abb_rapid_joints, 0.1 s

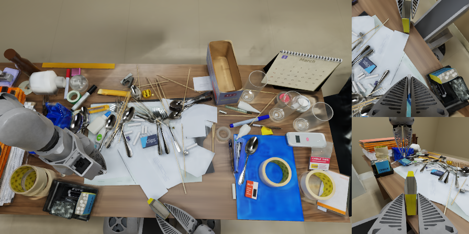R joints -121 -48 -5 -134 24 -22 19, 370 -33 63, 53 70 -48, 79 -61 -2, 30. L joints -17 46 120 -92 -22 3 -67, 489 160 112, -12 -17 -98, -84 55 1, 7. Camera 404 -78 812, 34 2 -94, 3 -100 -1
T_ROB_R: MoveAbsJ [-121.1,-47.7,-5.3,-134.2,24.2,-22.0,19.3], vmax, fine, tool0;
T_ROB_R: g_MoveTo 30.2;
T_ROB_L: MoveAbsJ [-17.5,46.2,120.2,-92.2,-22.2,3.5,-67.3], vmax, fine, tool0;
T_ROB_L: g_MoveTo 6.9;

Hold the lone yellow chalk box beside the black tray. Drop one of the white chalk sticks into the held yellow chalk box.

T_ROB_R: MoveAbsJ [-110.6,-46.0,-16.0,-135.1,22.3,-27.8,16.9], vmax, fine, tool0;
T_ROB_R: g_MoveTo 28.4;
T_ROB_L: MoveAbsJ [-24.2,49.9,124.6,-104.6,-24.8,11.2,-64.1], vmax, fine, tool0;
T_ROB_L: g_MoveTo 2.8;
